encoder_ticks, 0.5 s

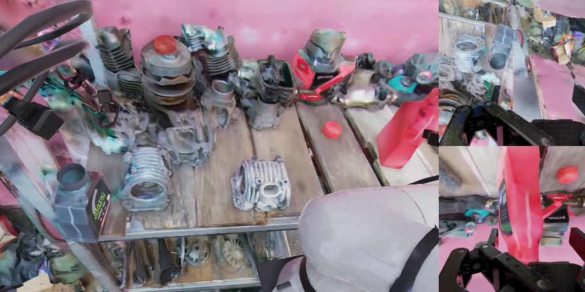R joints -5 -58 -88 -166 -18 168 -69, 240 -677 196, 81 -11 -58, 15 99 3, 87. L joints 3 -96 -17 -154 -17 77 -14, 130 207 419, 30 3 -95, -12 99 -1, 88. Camera -107 -6 698, 59 -21 -78, -21 -97 10
1997,1390,1046,162,1845,3961,1261,87,2080,955,1854,299,1857,2922,1893,88

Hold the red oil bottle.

2054,1367,955,162,1830,4042,1212,88,2044,1004,1752,306,1805,2967,1779,88
